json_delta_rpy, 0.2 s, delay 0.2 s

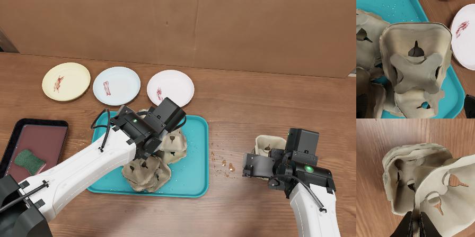R 296 -314 144, 40 -12 -91, 91 -5 40, 8. L 367 56 169, 51 15 -85, 79 -48 39, 86. Camera 51 -42 847, 47 2 -88, 7 -100 2

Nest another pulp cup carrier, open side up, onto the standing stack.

{"right": {"position": {"x": 0.3, "y": 0.6, "z": 0.7}, "grip": 0.00}}
